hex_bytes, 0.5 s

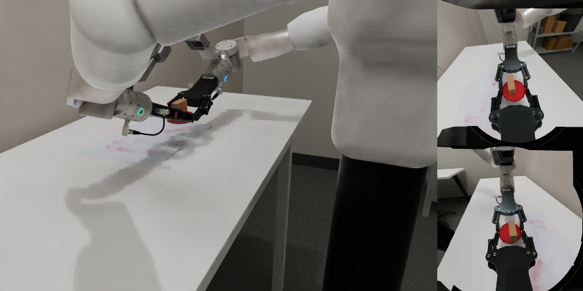R -81 267 934, -42 38 -82, -89 1 46, 65. L -94 266 908, 42 38 82, 89 0 -46, 64. Camera 343, 0 35 94, 100 0 0

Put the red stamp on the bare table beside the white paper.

7F58017EA7FB7FB7FA0007E87F77CF82C8027EF4FE
